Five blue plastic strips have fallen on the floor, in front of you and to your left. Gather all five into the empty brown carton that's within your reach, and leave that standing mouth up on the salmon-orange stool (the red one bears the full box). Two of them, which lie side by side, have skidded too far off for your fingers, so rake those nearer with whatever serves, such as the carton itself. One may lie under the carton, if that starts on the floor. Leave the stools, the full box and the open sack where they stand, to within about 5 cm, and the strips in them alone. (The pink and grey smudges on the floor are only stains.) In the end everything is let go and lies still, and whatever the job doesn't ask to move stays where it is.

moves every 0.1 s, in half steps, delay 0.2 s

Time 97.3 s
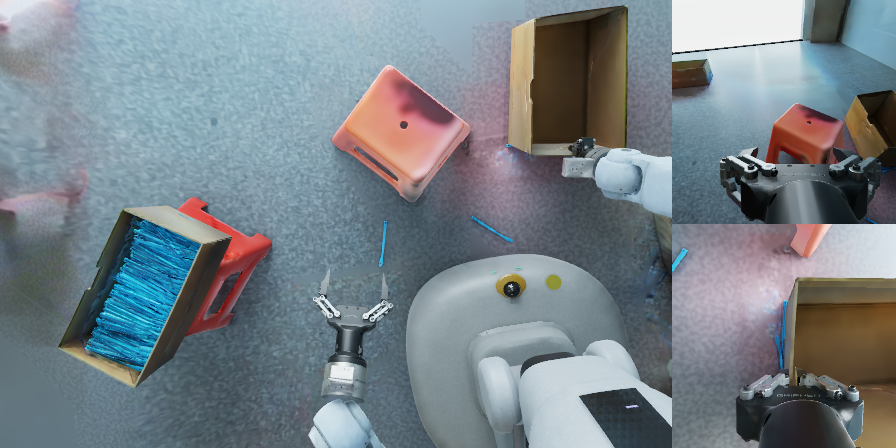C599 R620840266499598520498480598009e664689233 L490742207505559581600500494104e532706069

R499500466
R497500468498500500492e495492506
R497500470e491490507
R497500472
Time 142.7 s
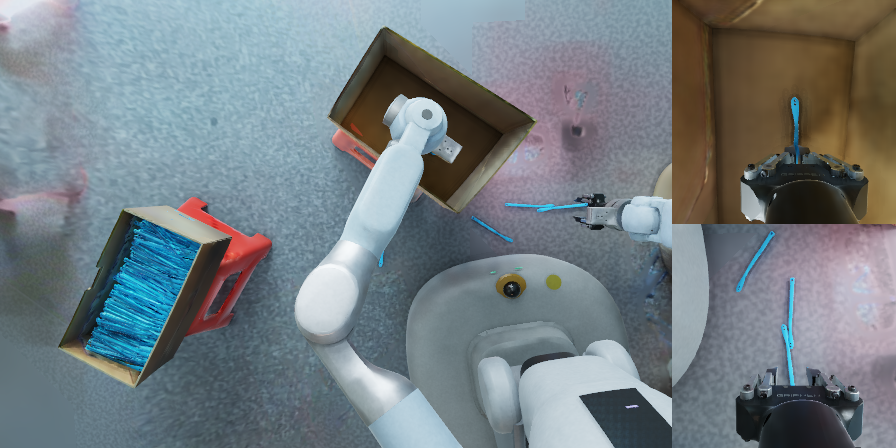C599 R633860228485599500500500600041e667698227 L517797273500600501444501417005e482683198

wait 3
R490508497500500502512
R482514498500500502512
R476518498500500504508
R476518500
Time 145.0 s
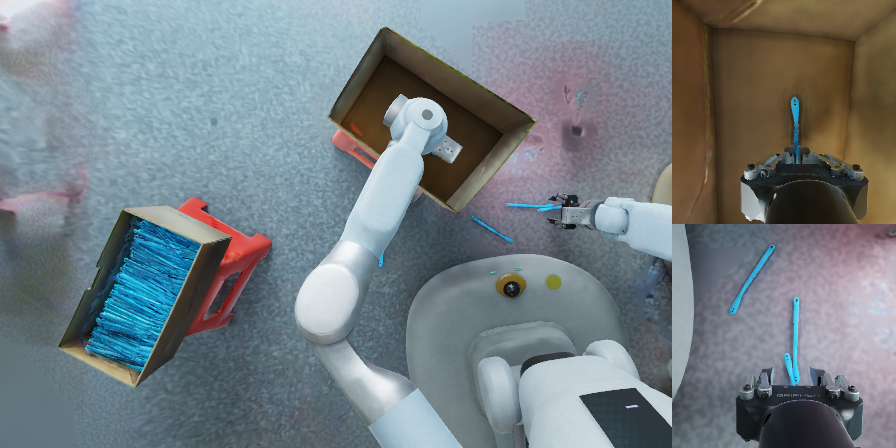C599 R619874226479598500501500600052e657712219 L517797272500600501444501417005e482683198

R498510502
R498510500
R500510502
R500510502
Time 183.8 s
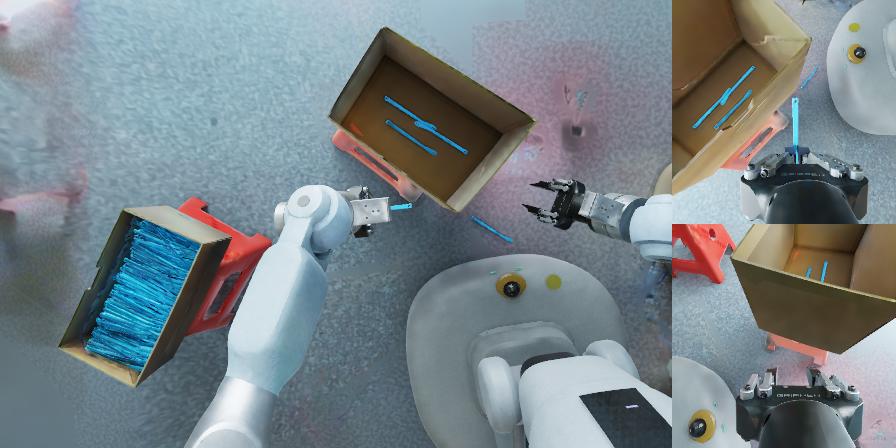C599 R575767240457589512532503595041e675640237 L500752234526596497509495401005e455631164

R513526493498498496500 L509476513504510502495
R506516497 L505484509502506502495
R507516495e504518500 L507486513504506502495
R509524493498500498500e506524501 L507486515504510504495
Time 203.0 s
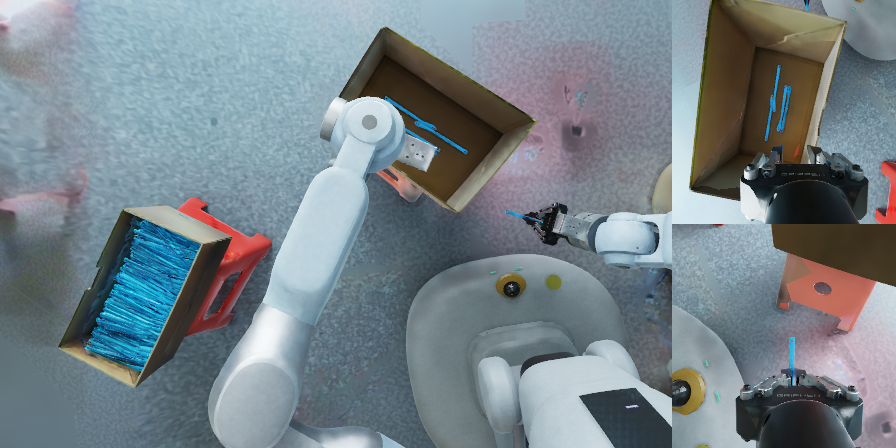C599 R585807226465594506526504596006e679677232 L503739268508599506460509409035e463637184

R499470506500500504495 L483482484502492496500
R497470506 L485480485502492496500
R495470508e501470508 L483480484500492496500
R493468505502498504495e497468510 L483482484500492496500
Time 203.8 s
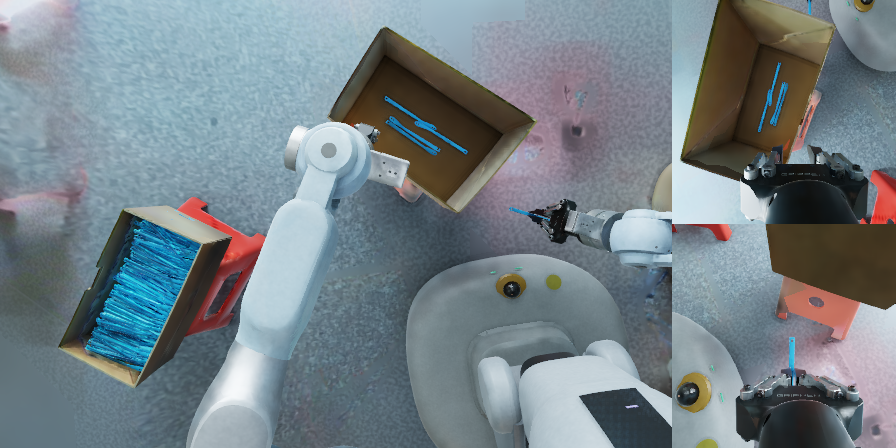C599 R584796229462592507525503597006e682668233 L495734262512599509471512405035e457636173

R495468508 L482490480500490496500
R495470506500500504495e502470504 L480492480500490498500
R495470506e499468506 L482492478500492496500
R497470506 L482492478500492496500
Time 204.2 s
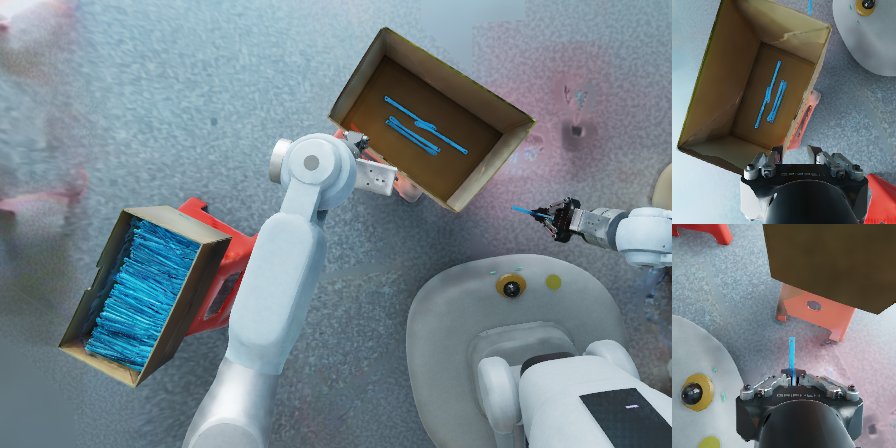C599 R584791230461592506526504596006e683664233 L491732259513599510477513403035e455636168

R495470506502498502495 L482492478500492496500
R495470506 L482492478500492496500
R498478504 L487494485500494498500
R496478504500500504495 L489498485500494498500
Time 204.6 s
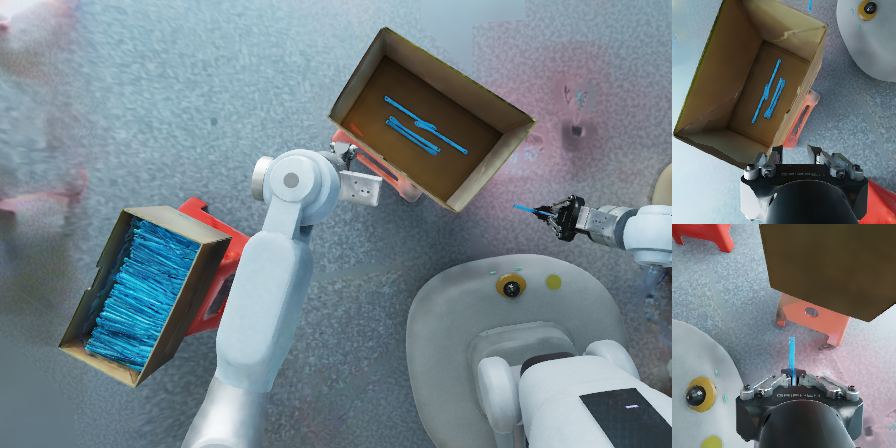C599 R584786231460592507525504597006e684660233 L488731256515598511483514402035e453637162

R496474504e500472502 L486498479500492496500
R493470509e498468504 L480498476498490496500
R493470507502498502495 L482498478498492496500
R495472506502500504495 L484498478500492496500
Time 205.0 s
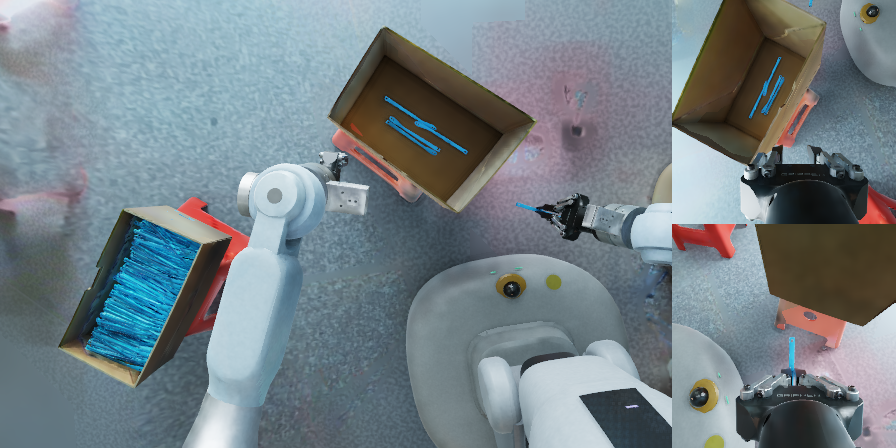C599 R584781233459591506525505597006e686656232 L484731252516598512489514402035e452638157

R495470506 L482498476500490496500
R493468505e500472500 L482498476500490496500
R493468507502498504495e498470500 L482498476500492496500
R496480504 L490500483
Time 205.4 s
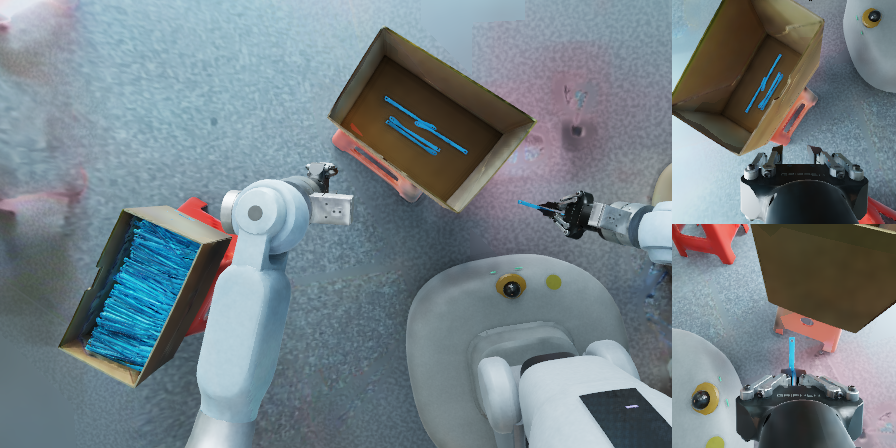C599 R583775234458590507526504597006e687652232 L480730248518597513496514401035e450639151

R498482504 L495500489498496498500
R493476505 L497498492
R491470509502500502495 L493498491
R491470509 L493500491500496498500
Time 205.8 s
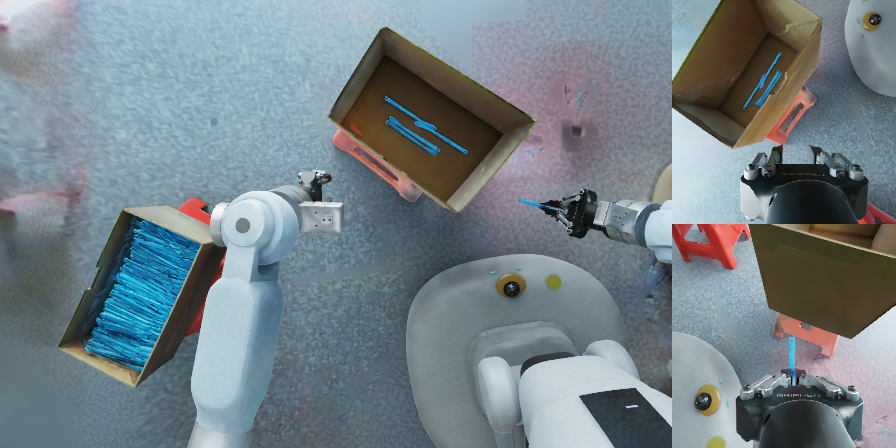C599 R583770236456590507525504597006e687647231 L478730245519597514500514401035e450641147

R493470505500500504495e498470500 L493500491
R493470507e496468500 L495500491500496498500e501492490
R493472509 L497500492e501492490
R491472507502500502495 L495500491500498500500
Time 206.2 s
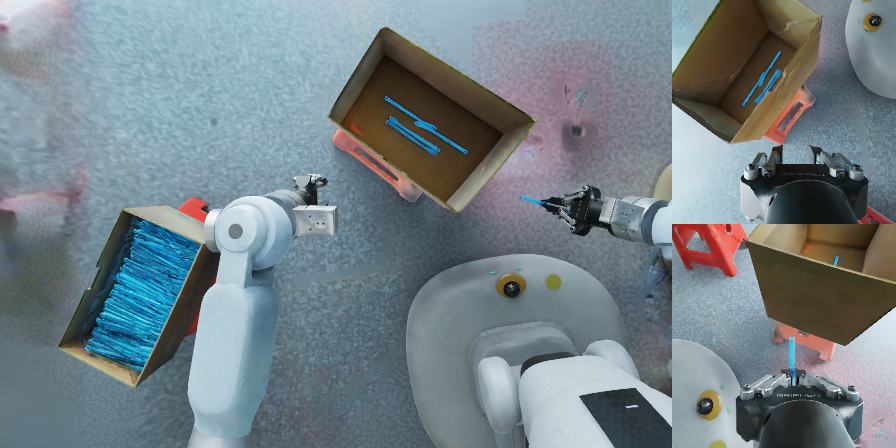C599 R582765237455589508525504597006e688643231 L476731244520597514502514401035e449641145

R493478505 L497498494
R494480503
R491476507e492474501
R487472511502500502495e490468501
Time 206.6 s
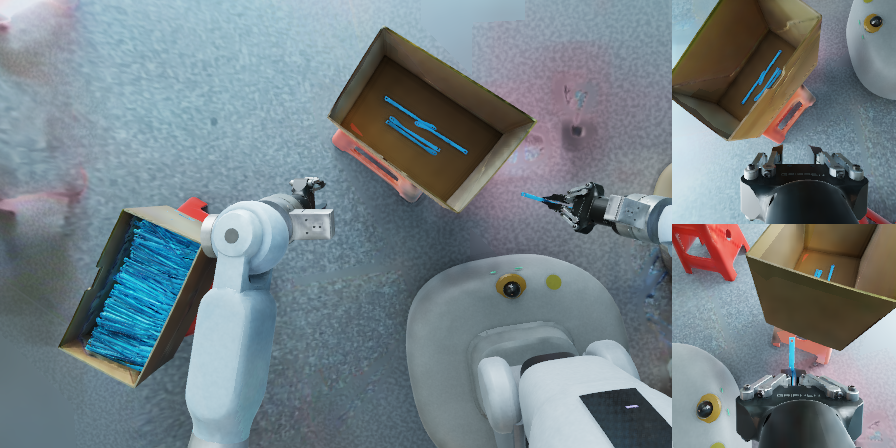C599 R581760239454588508525504597006e688640230 L475731242520597514503514401035e449640144

R489472511
R489474507502500502495
R489472509
R489472509502500504495
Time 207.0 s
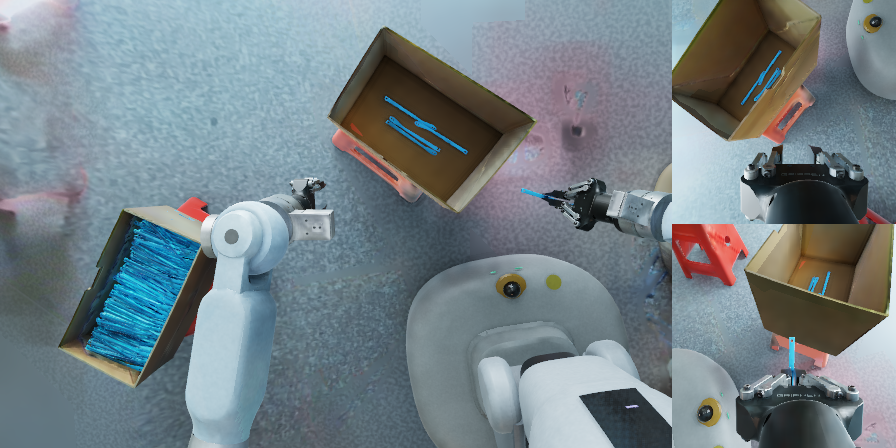C599 R579755241453588509526504597006e687635230 L475731242520597514503514401035e449640144

R489472511e492472497
R491482505e486470501
R489482509
R487480509
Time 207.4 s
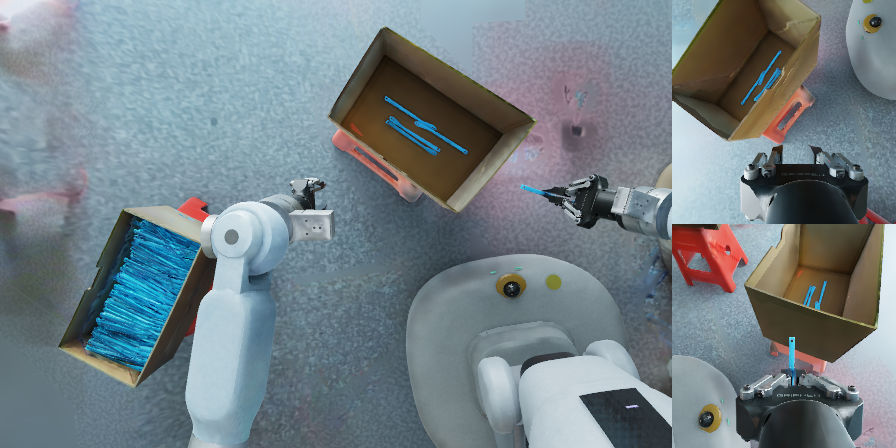C599 R577750243452587510526503596006e687631229 L475730242520597514503514401035e449640144

R485476515502500502495 Le502488502
R485476515 Le502488502
R485476515e484474502
R483476514502502502495e482472502
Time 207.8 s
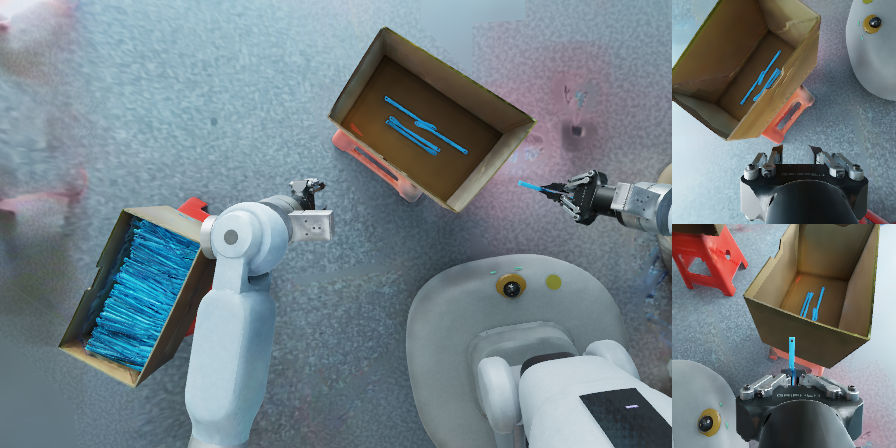C599 R575746245451587510526504596006e685628229 L475731242520597514504514401035e450640143

R484476517
R487478513
R489484511
R485486511502500502495
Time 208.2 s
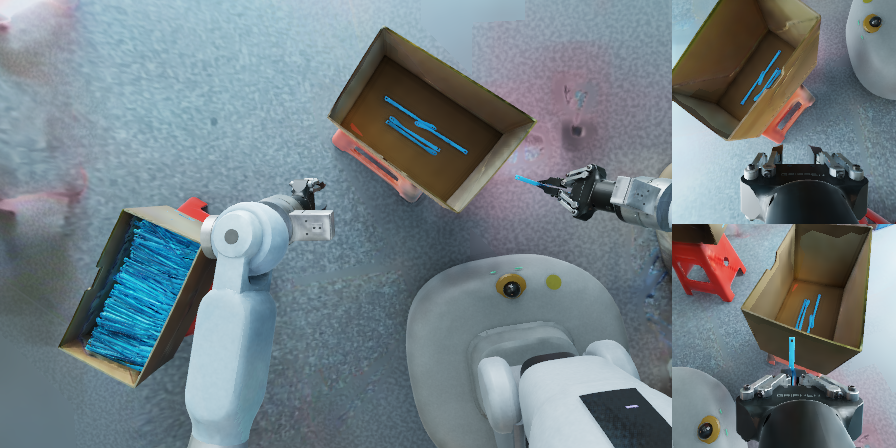C599 R572741248450586511527504596006e683624229 L475731242520597514503514401035e450639144

R483484512e478478504
R478482516e471472505
R480482520504500500495
R480484518
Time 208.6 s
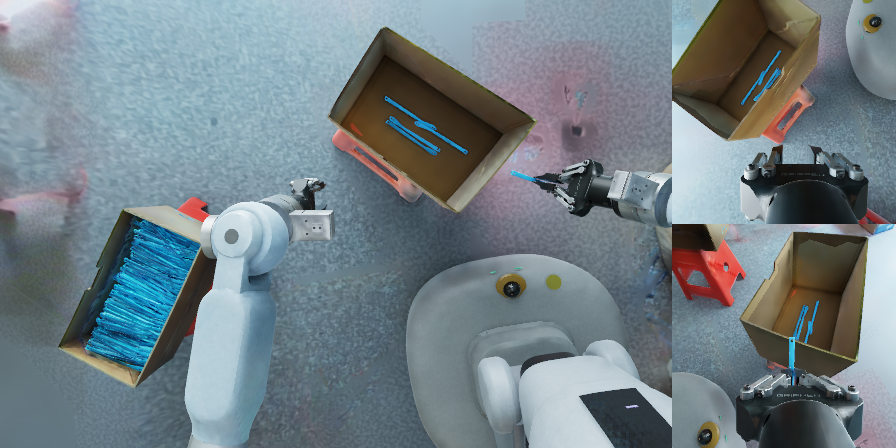C599 R569738249450586511528504596006e681622230 L475731242520597514503514401035e450639144

R478482516502502502495
R478482516
R480482518e474476504
R485486513e476474502
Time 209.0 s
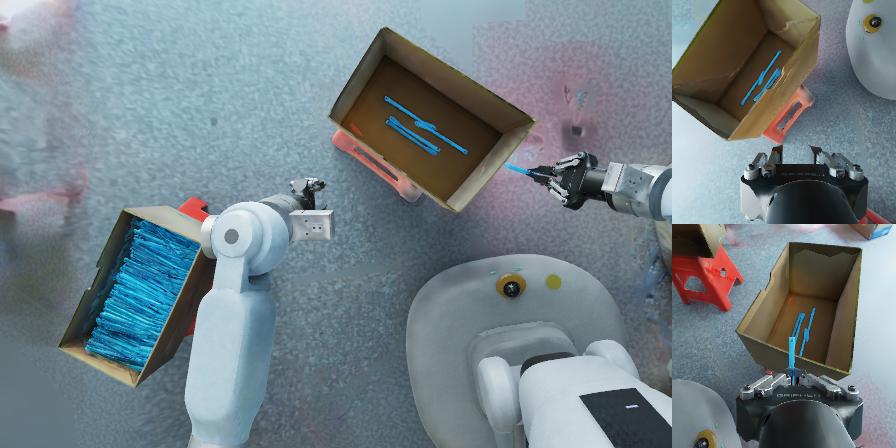C599 R565735253449585513529503596006e677619231 L475731242520597514503514401035e450639144

R485490515502502500495 Le502488502
R481492514 Le502488502
R476490518
R476492518502502500495
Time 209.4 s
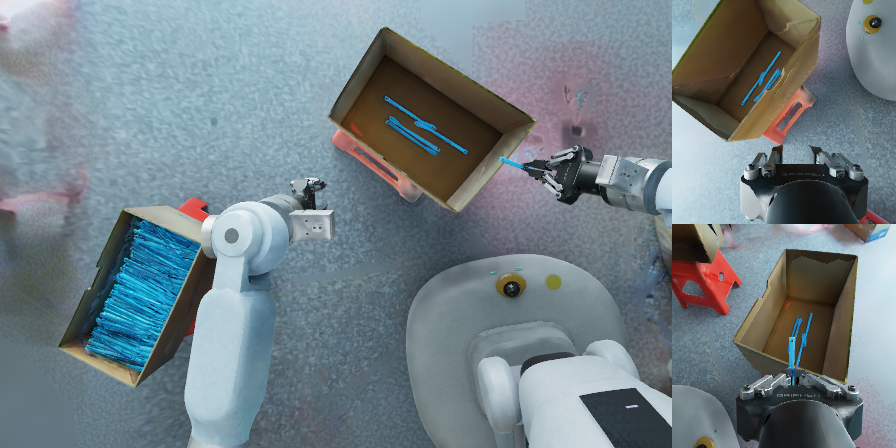C599 R561732256449585513530503595006e672616231 L475730242520597514503514401035e450638144

R476492516e469486505
R476492516e469484505
R476490520
R476490520502502500495
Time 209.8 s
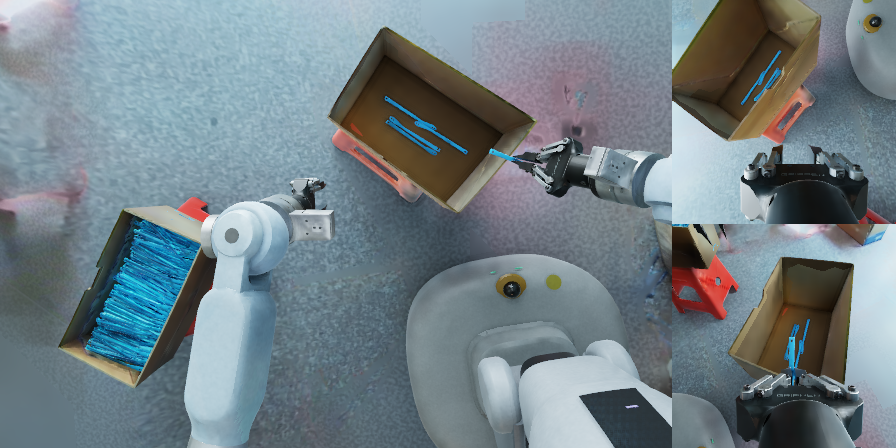C599 R557730259449585514530502595006e668614233 L475731242520597514503514401035e450638144

R483492510
R483498510
R479502514500502500495
R472502516e463492507
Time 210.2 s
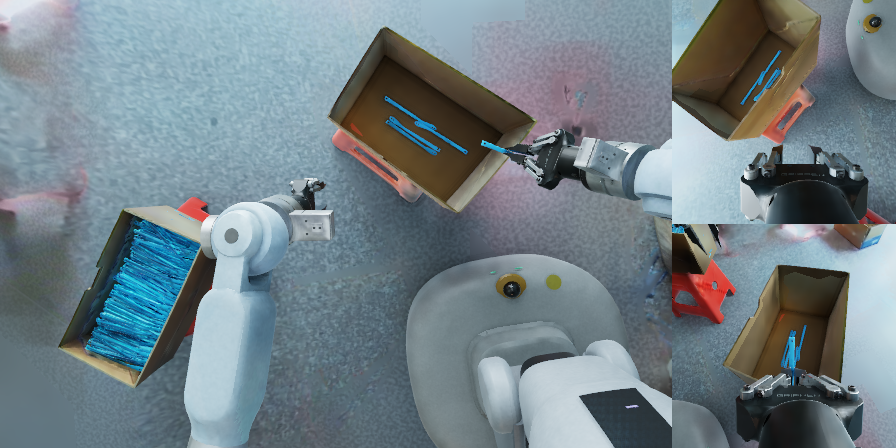C599 R553729262449585516531501595006e663613234 L475731242520597514503514401035e450637144

R474502516500502500495e461490506
R476498520
R476498520502502500495
R472500518
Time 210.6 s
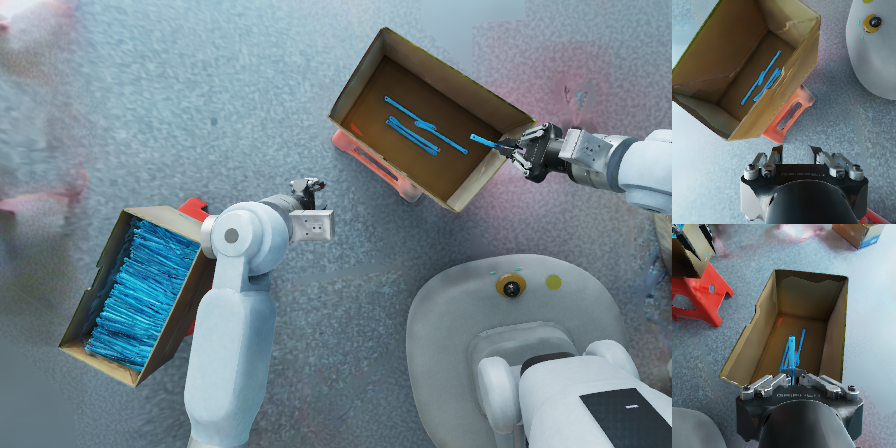C599 R549729265450585516533502594006e658612235 L475731242520597514503514401035e450637144

R474502516500502498495
R483502510
R483506510502502500495
R481514512 Le502490502
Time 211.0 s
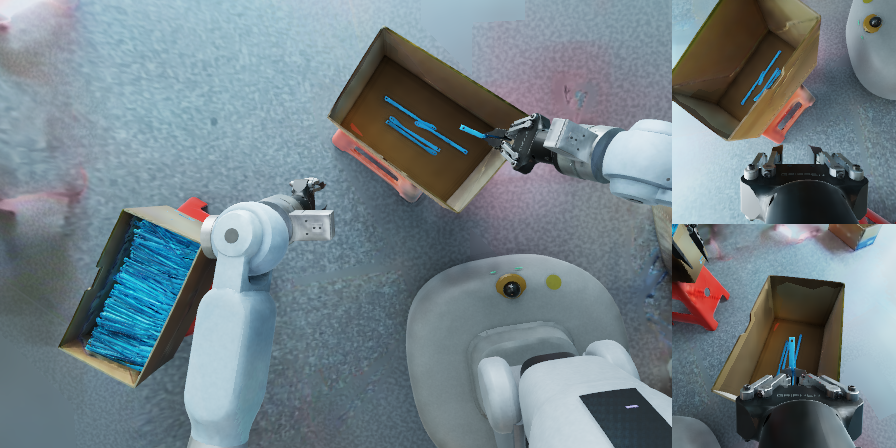C599 R544728268450585517534501594006e653613236 L475731242520597514503514401035e450637144

R475516512500502500495e467506509 Le502488502
R475514514e467508509
R477514514500502498495
R477516514
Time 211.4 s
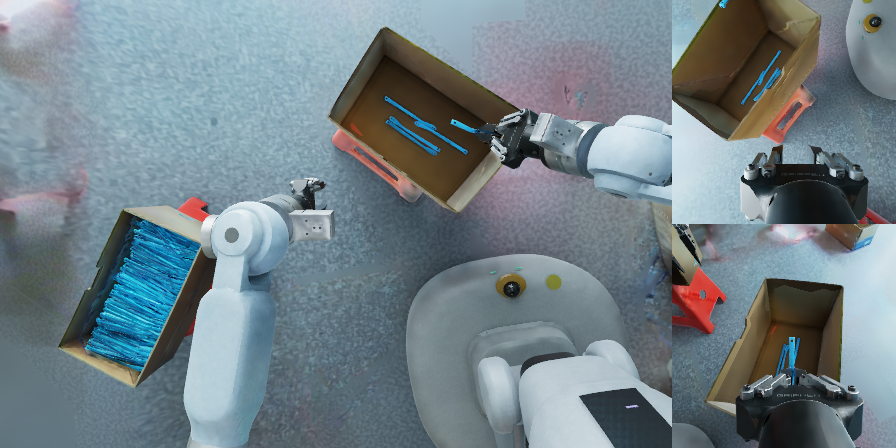C599 R540731271451585518536501593006e648614238 L475730242520597514503514401035e450636144

R475514514500504498495
R479514514
R479518508e485526511
R485526507500502500495e489532513
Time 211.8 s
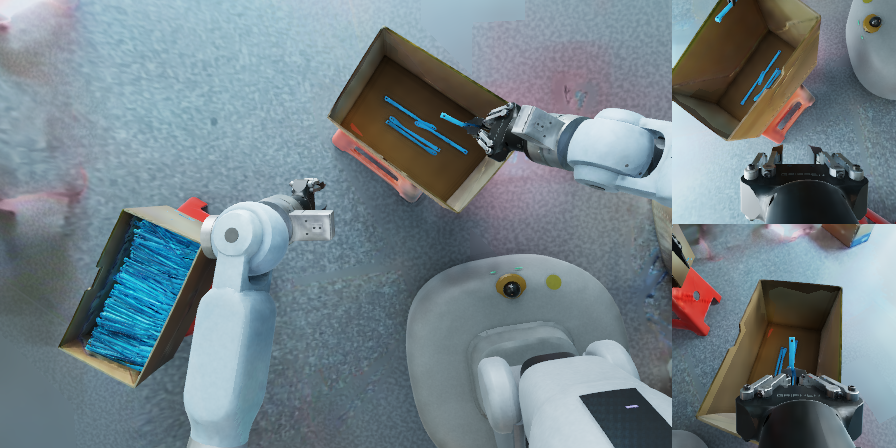C599 R535733274452586519538500593006e643617239 L475731242520597514503514401035e450636144

R486530505498502498495
R486528505
R483526506500502500495
R486528505500504500495
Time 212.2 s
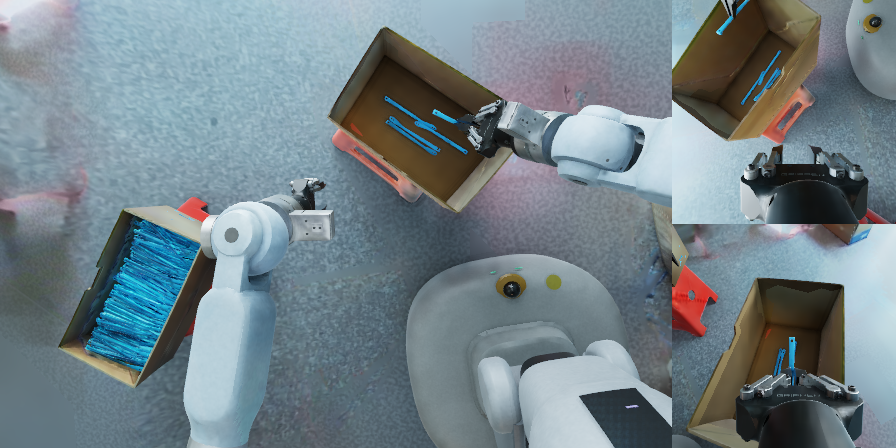C599 R532738275454586519539500592006e639621241 L475731242520597514503514401035e450636144

R486528505e489536511
R485528507498502498495e491538511
R487528505
R489528505
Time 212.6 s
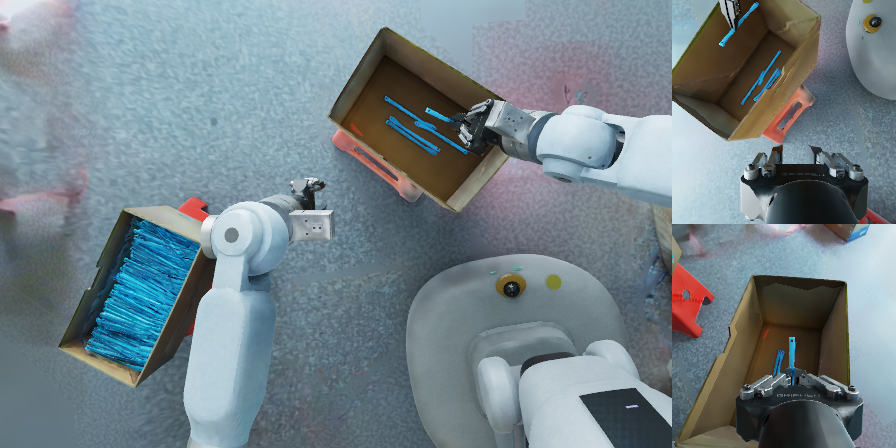C599 R530744276455587519541501591006e636626243 L475731242520597514503514401035e450636144

R492530501500502498495
R494532501
R492532501e495536508
R494532501500502498495e497540508
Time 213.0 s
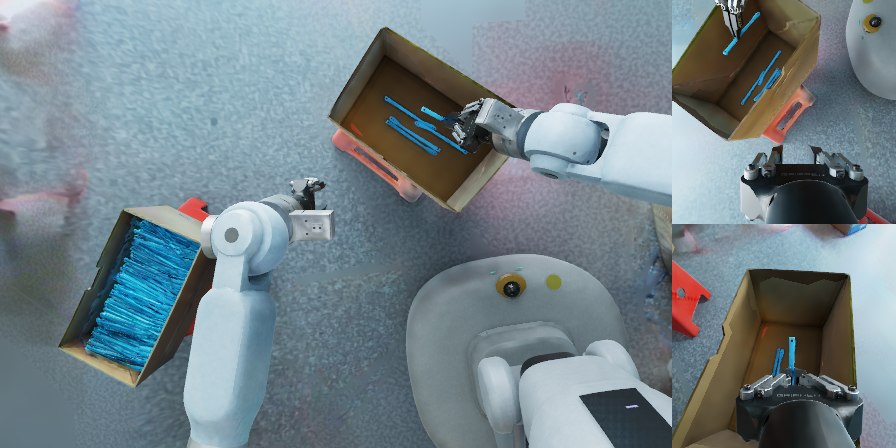C599 R528749277456587520542501591006e634631244 L475731242520597514503514401035e450636144

R494532499
R492530501
R494520501
R496522500498500498495
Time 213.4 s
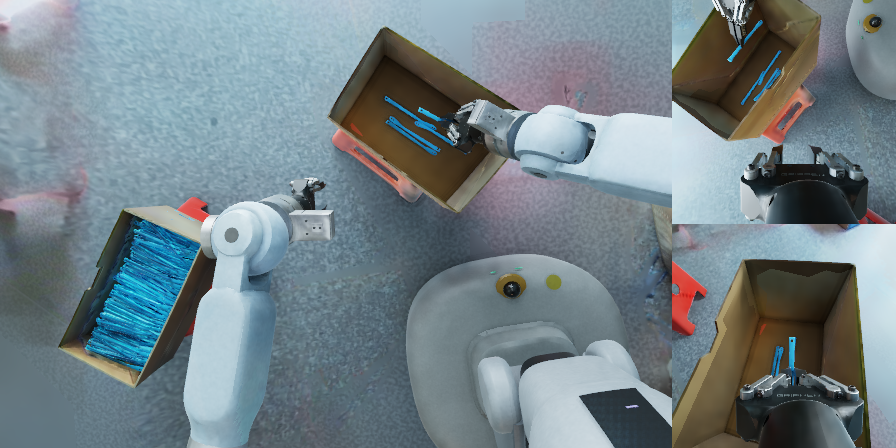C599 R528755278457588520543500590006e633637245 L475731242520597514503514401035e450636144

R494526499
R496534498e498538504
R496534498500502500495e502542504
R496532500 Le502490502
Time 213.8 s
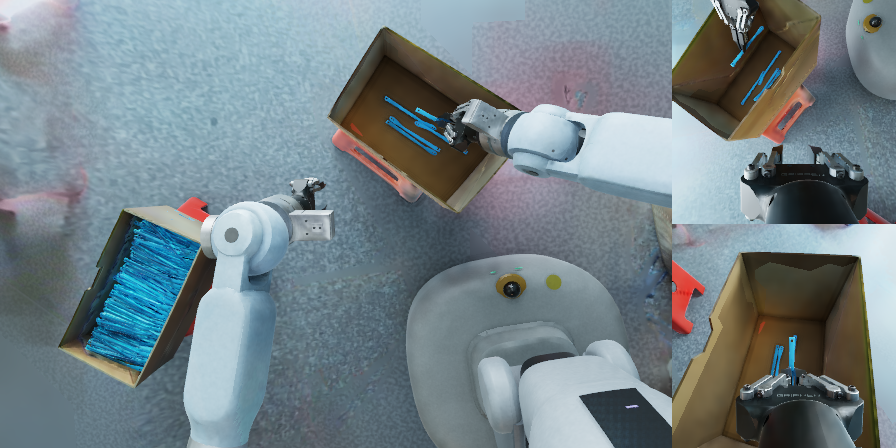C599 R527760278458588520542500591006e630641245 L475731242520597514503514401035e450636144

R494530499498502498495 Le502490502
R494530499
R496532498
R498532500e498536500
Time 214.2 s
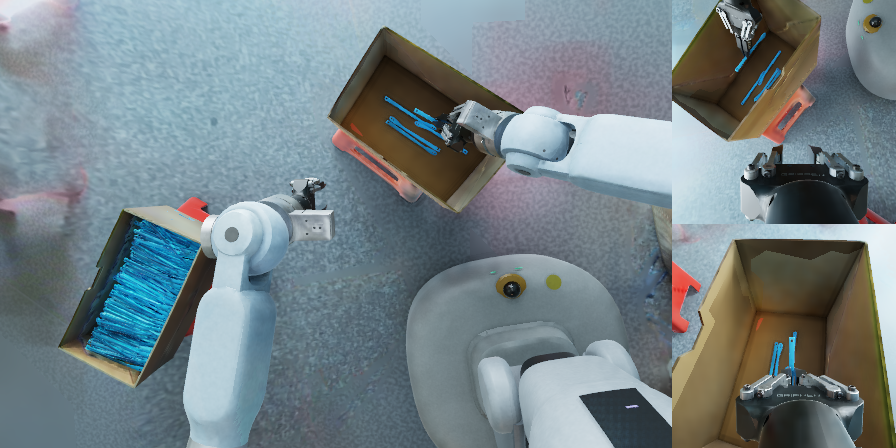C599 R526765278459589520544500590006e630647246 L475730242520597514503514401035e450635145

R496532498e498538500
R496532498498502498495
R496530502
R494530499
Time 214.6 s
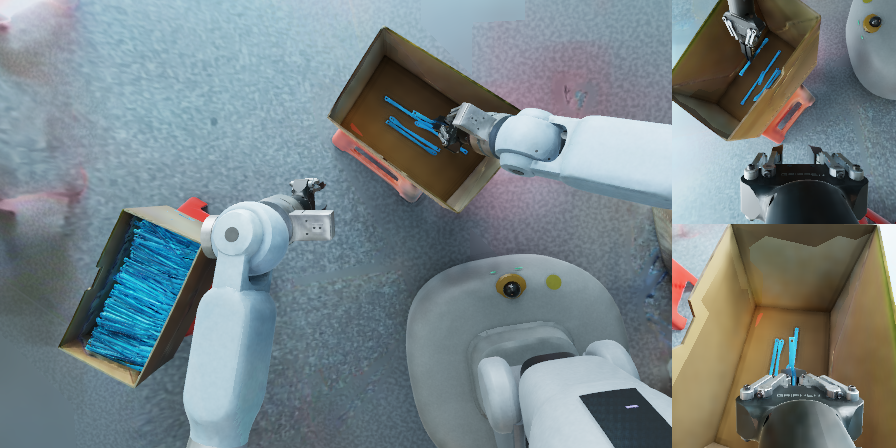C599 R526772278460589519544500590006e628653246 L475731242520597514503514401035e450635145

R498534500e498536498
R496534498e498538498
R496532496
R498518500
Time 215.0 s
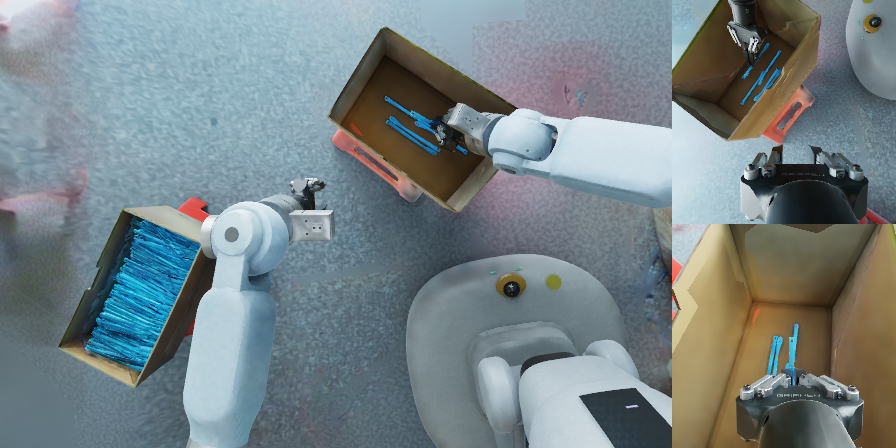C599 R525777279460590520544500590006e627657245 L475731242520597514503514401035e450635145

R496518498500500498495
R496522500
R496526496
R500526498e500530496
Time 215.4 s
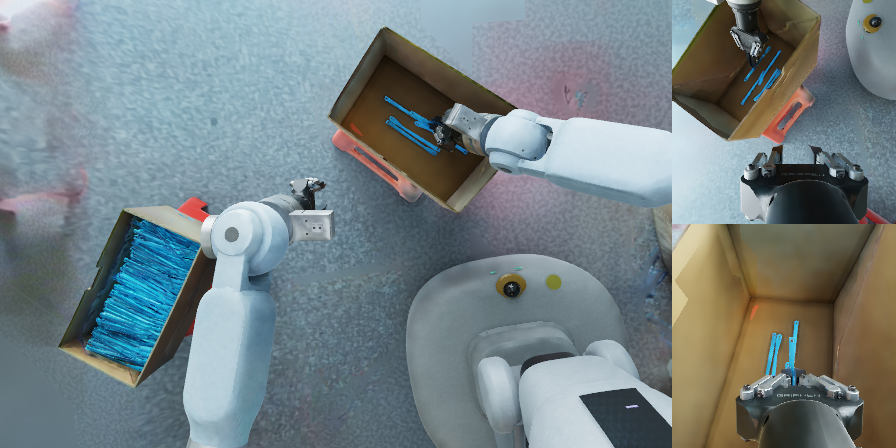C599 R525782279461590520545500589006e626661245 L475731242520597514503514401035e450635145

R498522498e500530496
R498520498
R498516500
R496516498
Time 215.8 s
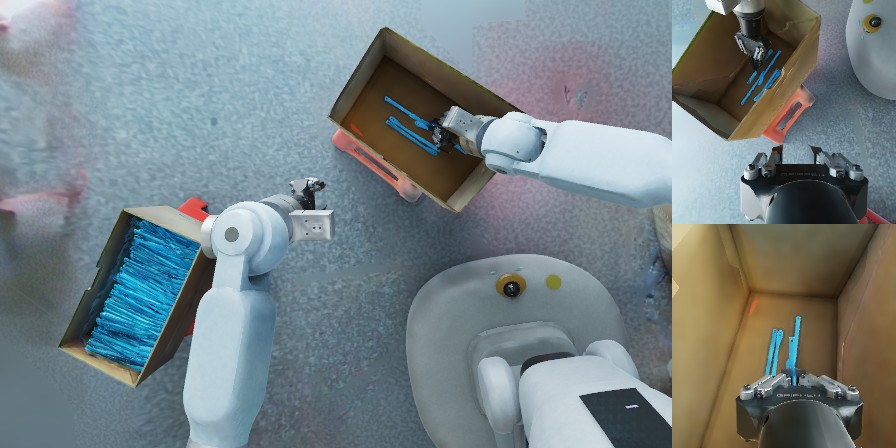C599 R525786279461590520545500589006e625665244 L475731242520597514503514401035e450635145

R496516496498500500495
R496514498
R496512498
R498512496
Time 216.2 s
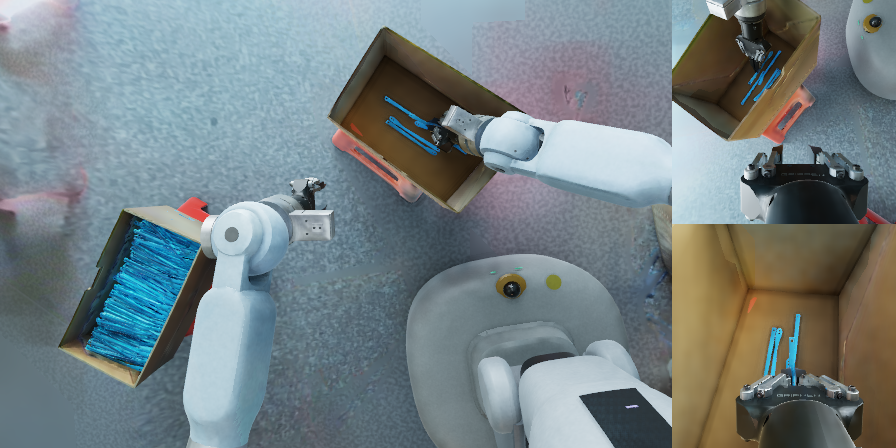C599 R524789279461590519545500589006e624667243 L475731242520597514503514401035e450635145

R498512496e500520496
R496512498e500520496
R498514498
R500512498
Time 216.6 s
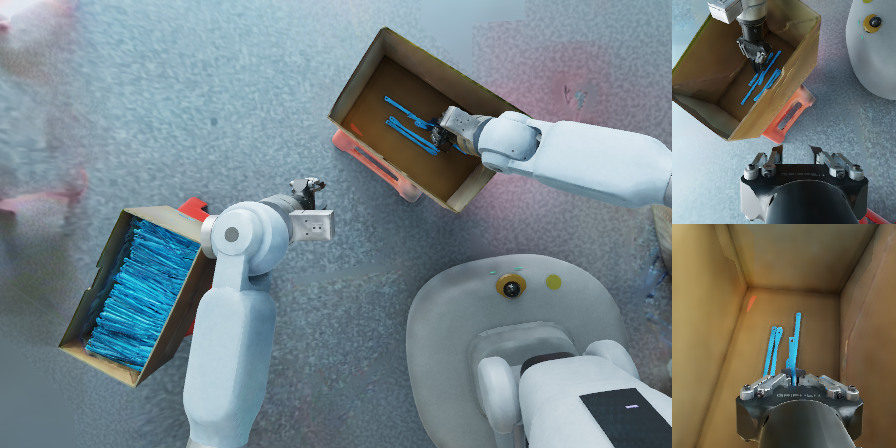C599 R524791279461590519545500589006e624669243 L475731242520597514503514401035e450635145

R496510496
R496510496500500498495
R496510498
R496512498
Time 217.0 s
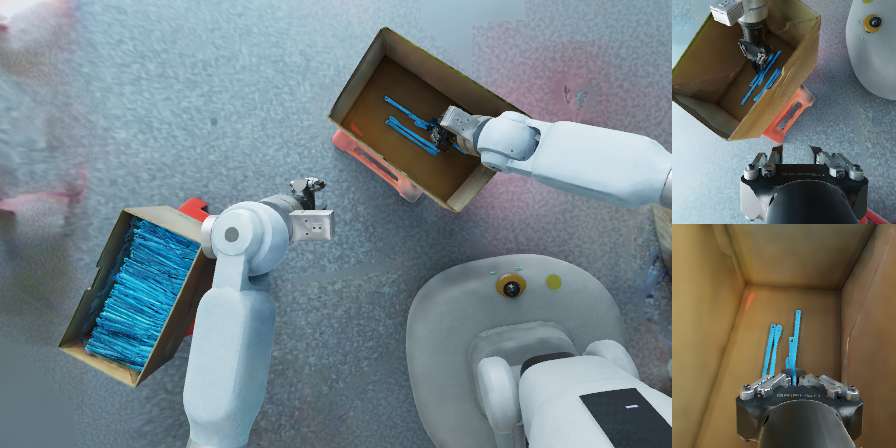C599 R524792279462590519545500589006e623671242 L475731242520597514503514401035e450635145

R500510498
R498506496
R498504496e504510498
R498504496e504510498
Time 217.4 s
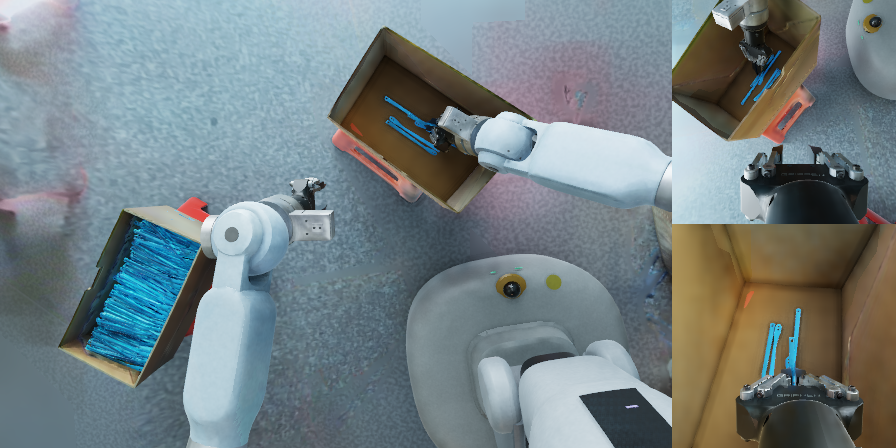C599 R524794279463591519545500589006e622672242 L475731242520597514503514401035e450635145

R498502496
R500502498
hold
R498500498500500500535
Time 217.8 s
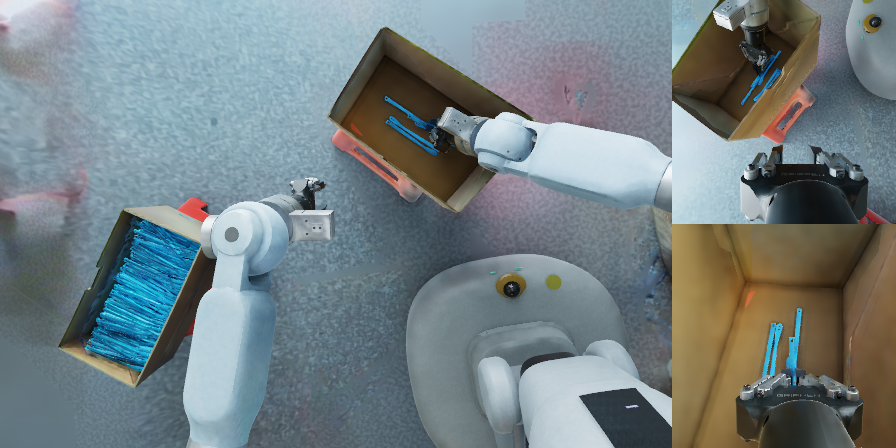C599 R524794279462591519545500589006e623673242 L475731242520597514503514401035e450635145

R498500500500500500535
R498500500500500500527
R500500500500500500509
hold
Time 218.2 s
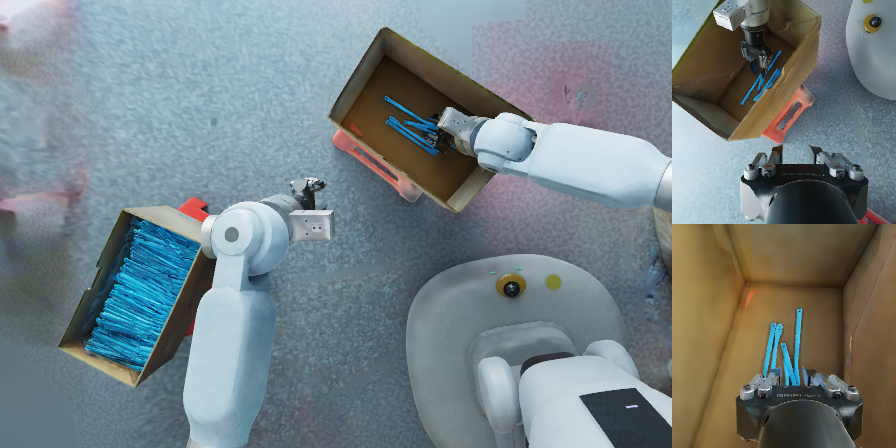C599 R524794279462591519545500589038e623673242 L475731242520597514503514401035e450635145

hold
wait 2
R502488498
R504478496
R504468500
